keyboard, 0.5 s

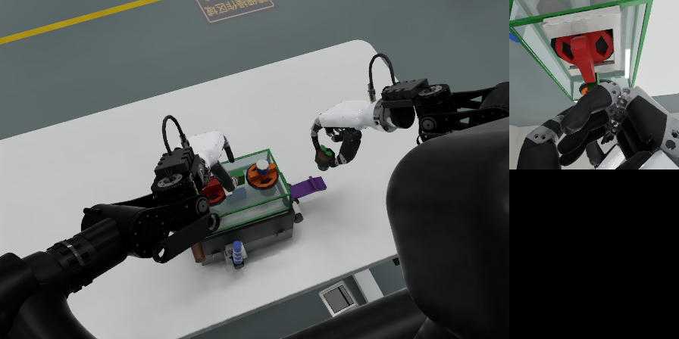R 136 796 569, -54 75 -39, -57 2 82, 36, tips -68 110 187, -75 170 205, -73 119 151, -92 124 140, -112 129 130. L -38 760 514, 66 73 16, -19 -5 98, 32, tips 49 112 185, 52 180 196, 53 126 143, 74 131 135, 94 134 126. Camera 968, 0 83 56, 100 0 0

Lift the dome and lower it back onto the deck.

R> a3 r1 x36 L> d2 f1 w1 z3
